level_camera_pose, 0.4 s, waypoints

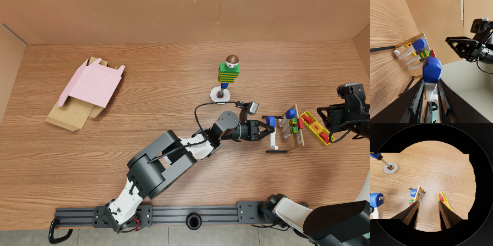R 442 577 259, -11 74 66, 98 -5 21, 40. L 287 651 219, 99 8 8, 10 -93 -36, 25. Camera 784, 0 94 35, 100 0 0
R611644315489574566598495521040 L572663305599508508510407464025

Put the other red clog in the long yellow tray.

R601652305499581558600500502040 L580664296600503494502401485019
